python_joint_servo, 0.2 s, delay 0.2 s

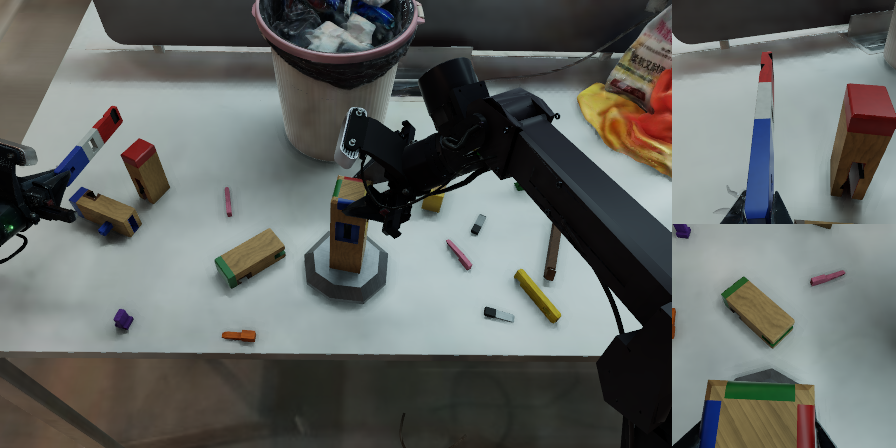R joints 24 119 115 -55 -36 -47, 426 1 187, 11 69 -71, 99 -15 0, 48. L joints 29 114 59 36 43 13, 493 452 111, 93 -25 -27, -25 -97 3, 10. Camera -2 12 716, 58 2 -81, 6 -100 2
right.servo_j([0.414, 2.068, 2.000, -0.957, -0.621, -0.823])
right.gripper.move(0.048)
left.servo_j([0.508, 1.986, 1.028, 0.629, 0.752, 0.224])
left.gripper.move(0.010)

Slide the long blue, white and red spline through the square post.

right.servo_j([0.423, 2.041, 1.950, -0.903, -0.595, -0.766])
right.gripper.move(0.034)
left.servo_j([0.464, 1.784, 0.874, 0.599, 0.693, 0.178])
left.gripper.move(0.000)
